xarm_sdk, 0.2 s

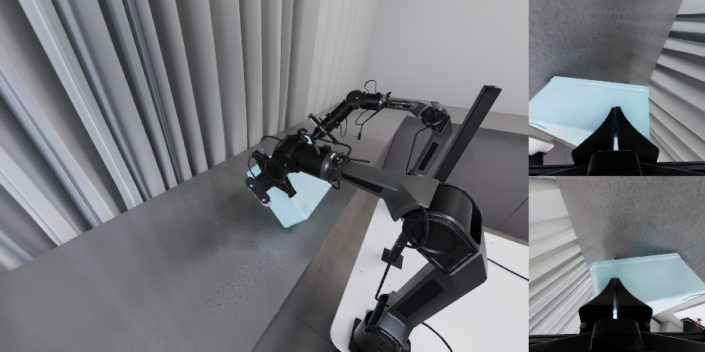R 404 -160 191, 51 44 -74, -82 -1 -58, 0. L 389 170 185, 52 -41 -75, 82 2 57, 0. Camera 105 584 533, 49 -67 -55, -81 -59 0
right.set_servo_cartesian([404.4, -160.1, 191.2, -142.0, 20.7, -73.7])
right.set_gripper_position(0)
left.set_servo_cartesian([389.2, 169.6, 185.2, 142.9, 20.3, 76.8])
left.set_gripper_position(0)

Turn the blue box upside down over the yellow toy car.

right.set_servo_cartesian([453.9, -143.2, 177.6, -139.9, 21.7, -71.0])
left.set_servo_cartesian([443.6, 156.4, 175.6, 139.5, 21.0, 74.2])
